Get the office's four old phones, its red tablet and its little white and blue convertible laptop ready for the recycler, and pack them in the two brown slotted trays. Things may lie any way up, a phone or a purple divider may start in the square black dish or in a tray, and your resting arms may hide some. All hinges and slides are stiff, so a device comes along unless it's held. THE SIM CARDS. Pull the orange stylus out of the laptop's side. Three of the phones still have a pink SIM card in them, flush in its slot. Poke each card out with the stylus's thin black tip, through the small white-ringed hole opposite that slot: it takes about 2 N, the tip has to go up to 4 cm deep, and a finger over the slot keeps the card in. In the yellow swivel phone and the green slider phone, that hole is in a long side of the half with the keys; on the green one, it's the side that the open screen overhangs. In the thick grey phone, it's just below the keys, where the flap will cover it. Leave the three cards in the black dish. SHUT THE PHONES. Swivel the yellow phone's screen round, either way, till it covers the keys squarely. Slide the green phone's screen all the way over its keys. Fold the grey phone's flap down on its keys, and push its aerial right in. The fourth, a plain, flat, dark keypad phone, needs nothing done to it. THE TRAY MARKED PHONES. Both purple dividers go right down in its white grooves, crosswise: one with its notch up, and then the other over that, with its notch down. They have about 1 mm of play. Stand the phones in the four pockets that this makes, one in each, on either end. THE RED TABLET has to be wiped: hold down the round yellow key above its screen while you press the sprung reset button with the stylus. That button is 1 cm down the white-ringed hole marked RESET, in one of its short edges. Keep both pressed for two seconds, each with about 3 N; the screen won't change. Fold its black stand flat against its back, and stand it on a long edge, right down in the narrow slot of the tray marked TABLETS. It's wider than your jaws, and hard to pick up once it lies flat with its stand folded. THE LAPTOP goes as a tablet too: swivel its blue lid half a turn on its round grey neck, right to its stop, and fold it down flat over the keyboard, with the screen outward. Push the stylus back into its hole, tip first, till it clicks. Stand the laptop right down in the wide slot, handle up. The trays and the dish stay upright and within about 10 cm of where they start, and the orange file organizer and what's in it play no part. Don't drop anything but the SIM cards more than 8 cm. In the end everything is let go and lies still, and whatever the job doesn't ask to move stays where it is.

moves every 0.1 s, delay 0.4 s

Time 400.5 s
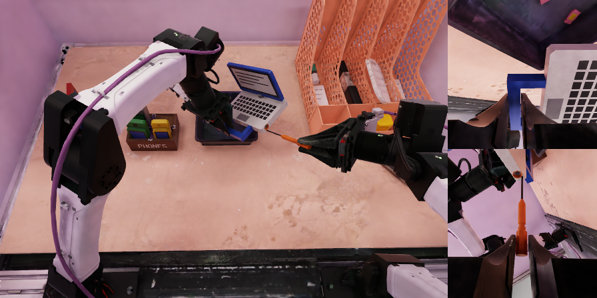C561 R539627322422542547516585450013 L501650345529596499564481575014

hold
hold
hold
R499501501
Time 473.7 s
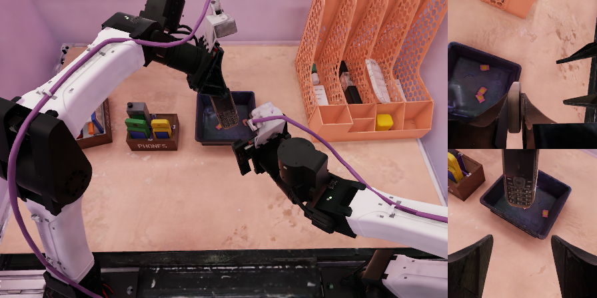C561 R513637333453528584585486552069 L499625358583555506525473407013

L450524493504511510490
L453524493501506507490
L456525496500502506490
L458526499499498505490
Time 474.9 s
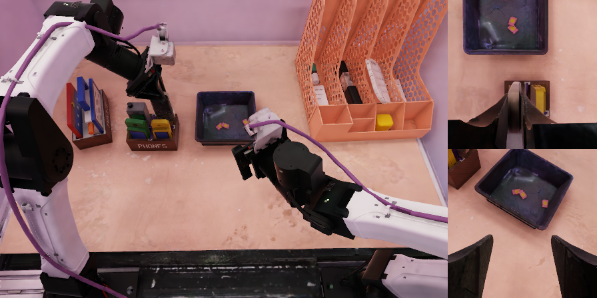C561 R515642332456532584585484551069 L465636361573568502502500400013

L491499491499499503490
L492498493
L495500494
L498501497
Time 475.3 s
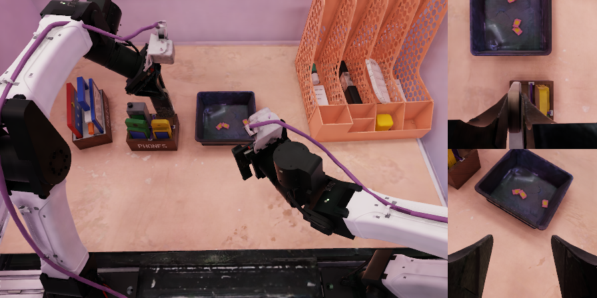C561 R515642332456532584585484551069 L465634362573568504502505400013

L499503498
L500503498
L500503499
L500502500
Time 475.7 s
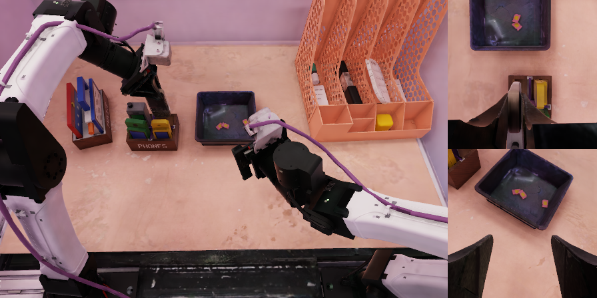C561 R515642332456532584585484551069 L463633361572569506502506400013

L501502500
L501502500
L501502501
L501502501
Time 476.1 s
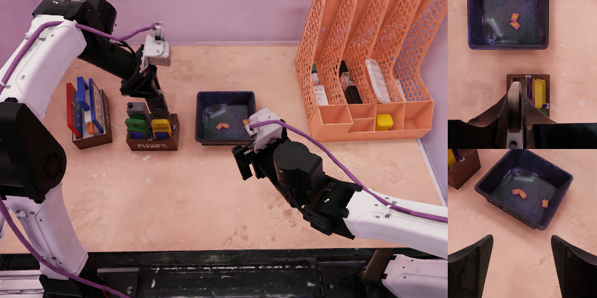C561 R515642332456532584585484551069 L462633360572570505502505400013

L501502501
hold
L501502501
L501502501
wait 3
L502504500
L503506501498501500490
L503508501
L504510502497501500490
L504506502
L504503502
L504502502
L504504503500501500490
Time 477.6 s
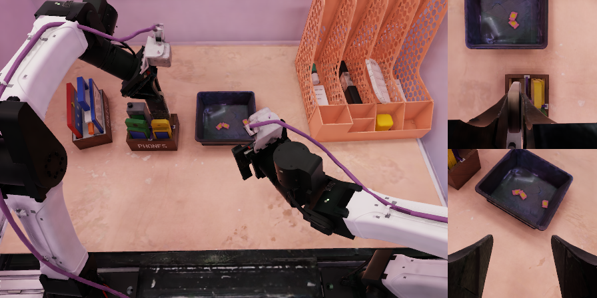C561 R515641332456532584585484551069 L462635360571570504502503400013

L504505503
L504508503498501500490
L504509503
L504508503
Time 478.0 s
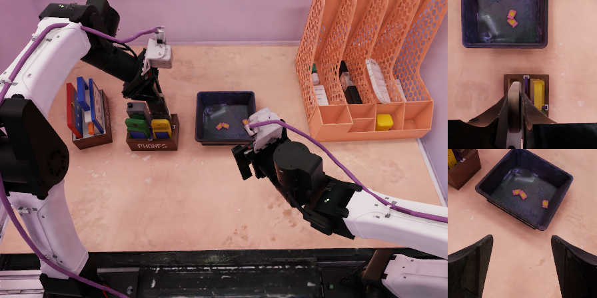C561 R514641332455532584585484551069 L462636360571570503502502400013

L503506504
L503506504
L502507504
L502510504
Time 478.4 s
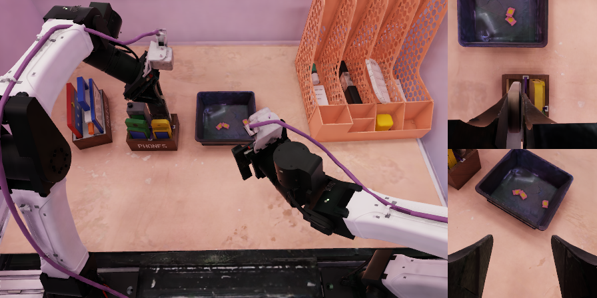C561 R514641332455532584585484551069 L462639360571570501502499400013

L502512503
L502512503
L502512504
L502512505
